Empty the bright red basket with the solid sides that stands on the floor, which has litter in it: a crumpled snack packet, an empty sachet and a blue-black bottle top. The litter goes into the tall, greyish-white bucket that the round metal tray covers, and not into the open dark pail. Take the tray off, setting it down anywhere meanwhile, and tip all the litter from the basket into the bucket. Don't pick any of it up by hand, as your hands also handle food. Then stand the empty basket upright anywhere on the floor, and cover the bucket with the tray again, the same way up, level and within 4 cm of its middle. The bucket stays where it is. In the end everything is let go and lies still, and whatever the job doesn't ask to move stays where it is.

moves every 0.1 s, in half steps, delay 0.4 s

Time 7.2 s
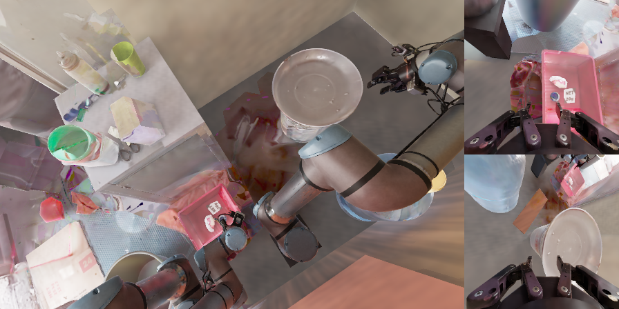C571 R606713377459590513413457524058 L453786242476597504444483581058

R473574521511500521500 L487588509
R463594524513498527500 L482606510
R459590524514498530500 L480604509
R456584522514498530500 L480596506
R462568519509500523460 L481576504500498500460
R468554513507500516460 L483560504500498500460
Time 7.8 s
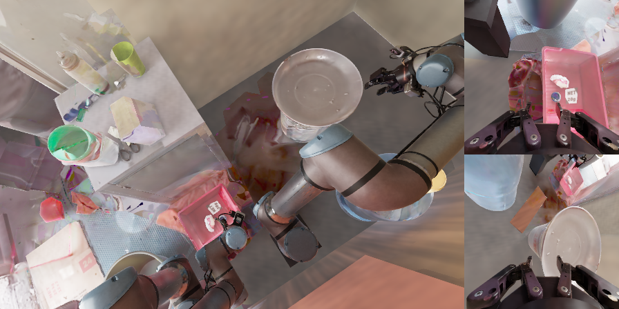C571 R604719379454587515416451523058 L452793242476597504444483581058

R479538511504500509460 L487540501500498500460
R487524506 L492524502
R492516505501500503460 L494512501500500500460
R493510503500500500470 L497504501500500500474
R496506502500500500482 L497502501500500500483
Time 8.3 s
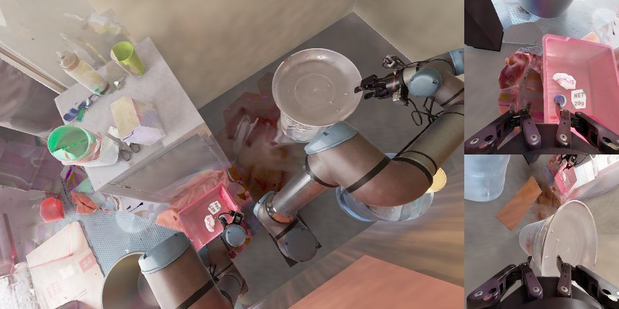C571 R598729381444580520422440519038 L450806243476597504444483581034

R497504501500500500482 L498500499500500500483
R497494501500500500494 L498488499500500500490
R498486499500500500495 L498476499500500500490
R498464499499500502495 L498444499500500500490
R498444499 L500416500
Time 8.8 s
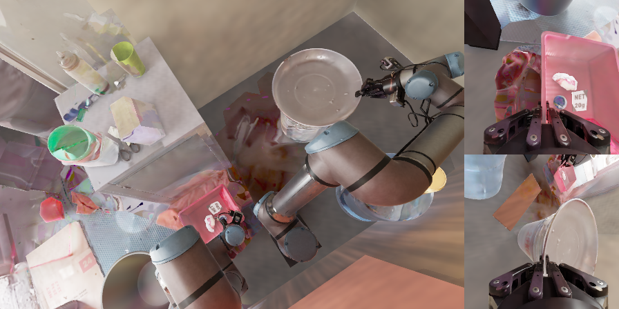C571 R597730382443580520422440519006 L449807244476597504444483581010

R502420501 L500386500
R502404501 L500366500
R502406501 L500370500
R502412501 L500380500
R502436501 L500412500
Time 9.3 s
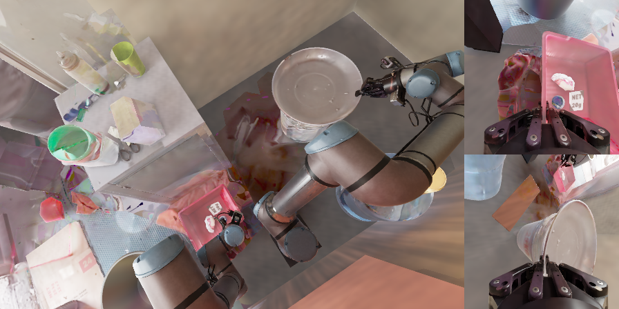C571 R597726382443579520423439519006 L449798243476597504444483581009

R502456501 L500442500
R502472501 L500466500
R500482500 L500482500
R500488500 L500492500
R500492500 L502496501
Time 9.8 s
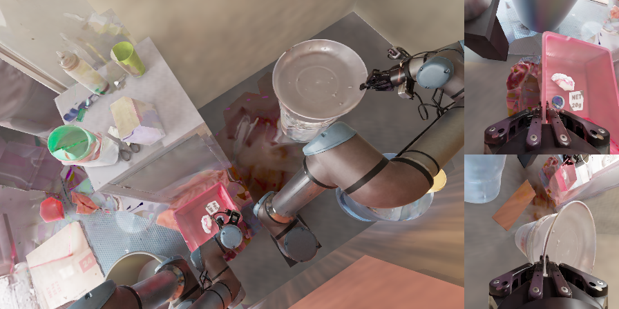C571 R597716382442579520423439519006 L449783243476597504444483581009

R500494500
hold
hold
hold
hold
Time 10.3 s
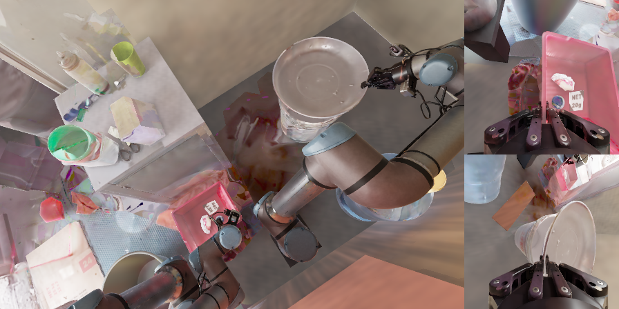C571 R597713382443579520423439519006 L449780243476597504444483581009

hold
hold
hold
hold
R512504503500504500495 L503470507
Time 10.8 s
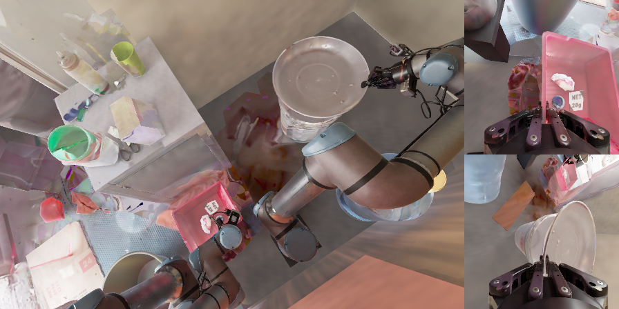C571 R597713382443580520423440519006 L449781243476597504444483581009

R524506508500508500495 L507440516503500499491
R547508515500516500495 L513384527507500497491
R566510523500522500495 L519340538508500495491
R587508531500530500495 L521304542509500494491
R601510535500534500495 L524282541511500493491
R611510537500538500495 L528270539511502493491
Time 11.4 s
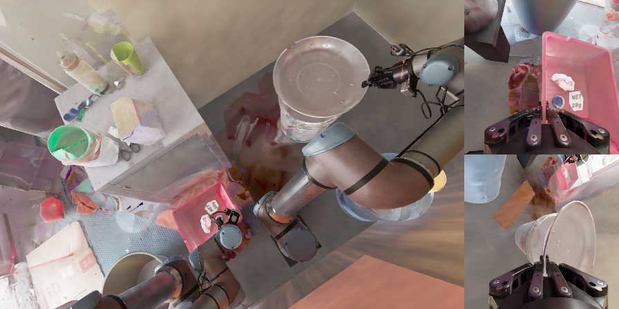C571 R598713382443580521423440521006 L450777245476597505444482581009

R618510539500540500495 L531266536513502491491
R620508538500540500495 L540266537511502490491
R623508537502542501495 L548266537511500490491
R624508536501542503495 L565274543509500489491
R624506536501542503495 L580282550507498488491
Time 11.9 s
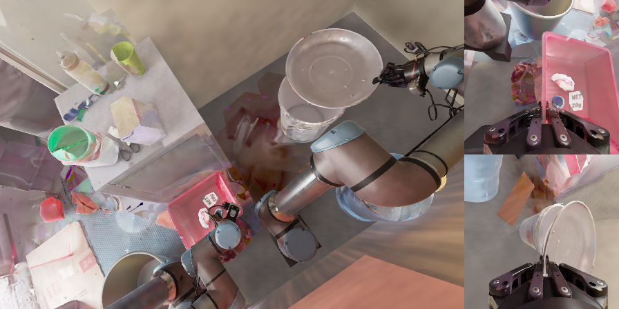C571 R612715387448580530427440533006 L454747251479597510443480580009

R625506534501542503495 L603300565507498485491
R625506534502542501495 L625318576505496484491
R626506532502540501495 L645340589503496483491
R626506532502540501495 L658358597501494484491
R626506530502540501495 L668376608499494483491
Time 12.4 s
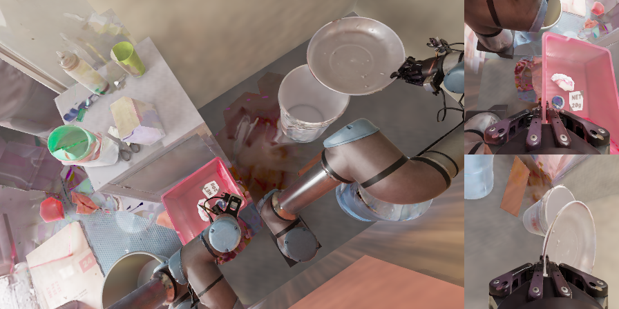C571 R632716393456579542438439549006 L465710259486598515442479579009

R626506530502542501495 L674390617497494482491
R621506526503540499495 L676402625497494479491
R614506525503538499495 L680412630497494479491
R598506521503532499495 L680424635497498479491
R581506518503526499495 L681432640498502477491
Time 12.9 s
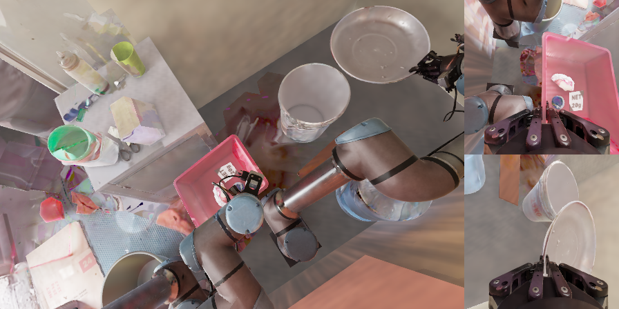C571 R649717397464579550448439559006 L486691272493599516439483577009

R556504512502518501495 L671446653499514478491
R535504508500510500495 L661456665503522481491
R521502504 L639470685507534481491
R511502502 L619482701512542481491
R506502502 L616496706516548475491
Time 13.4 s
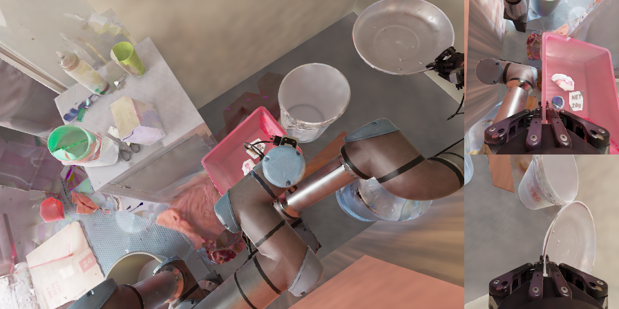C571 R664717401474578557459438567006 L516678295505599514437492577009

R504502500 L617506708517552468491
L629516700521554459491
L640524690523554453491
L654528680525552442491
L663532669527552434491
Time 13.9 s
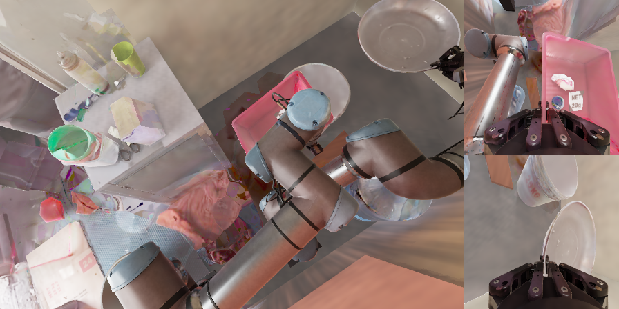C571 R666717401475578557460438567006 L534676321518597517452494588009

L656530650525544431491
L644526631524538428491
L614518600519528436491
L586510573514520445491
L554504546507512462491
